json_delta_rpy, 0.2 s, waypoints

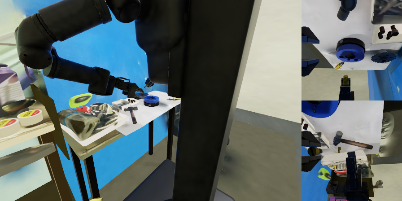R 241 -167 165, 8 87 -49, 9 49 87, 18. L 191 -39 126, -3 -85 -53, -2 -53 85, 29. Camera -402 537 393, 62 -70 -35, -75 -66 0

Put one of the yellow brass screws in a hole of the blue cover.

{"right": {"position": {"x": -2.5, "y": -1.7, "z": -1.1}, "rotation": {"roll": -3.3, "pitch": 0.5, "yaw": -0.6}, "grip": 0.00}, "left": {"position": {"x": -9.2, "y": 3.6, "z": -7.3}, "rotation": {"roll": 2.9, "pitch": 0.1, "yaw": 0.0}, "grip": 0.28}}
